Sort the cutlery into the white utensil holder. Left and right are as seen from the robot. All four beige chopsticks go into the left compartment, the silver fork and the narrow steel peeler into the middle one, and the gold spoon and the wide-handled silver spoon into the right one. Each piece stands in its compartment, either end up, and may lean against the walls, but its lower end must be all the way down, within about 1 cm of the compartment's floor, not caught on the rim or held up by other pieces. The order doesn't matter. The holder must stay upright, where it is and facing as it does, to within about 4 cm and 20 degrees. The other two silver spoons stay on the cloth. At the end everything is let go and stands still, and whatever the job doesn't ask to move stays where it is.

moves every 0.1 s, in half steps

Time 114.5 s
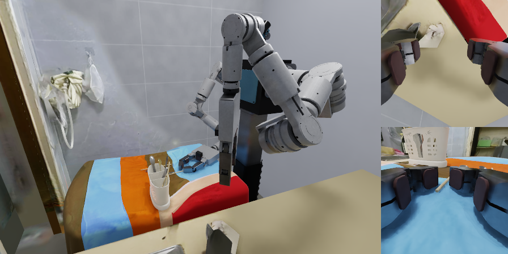C520 R485651488428508431431503572017e512596608 L531591391505600506537493593102e572544368

hold
hold
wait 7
R500490500
R500482500
R500470500
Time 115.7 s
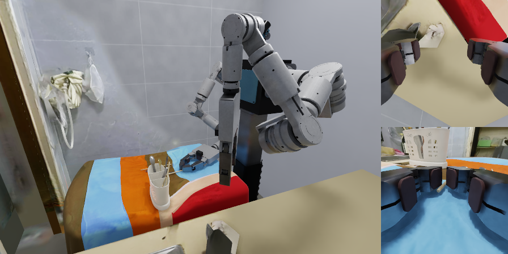C520 R485649488428509431431502572016e511595608 L531591391505600506537493593102e572544368

R498456499
R498462499
R498472499e489496513
R500484500e495500513
hold
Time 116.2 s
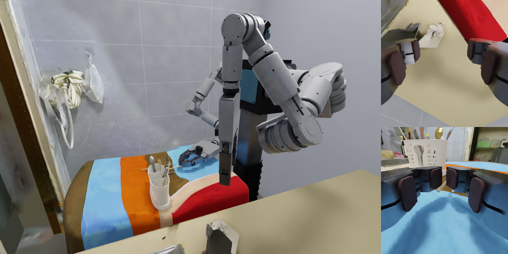C520 R485642488428509432431502573016e508593609 L531591391505600506537493593102e572544368

hold
hold
R492492506494500498500
R483484511491500497500
R462470516483506489500
R444456520472510484500
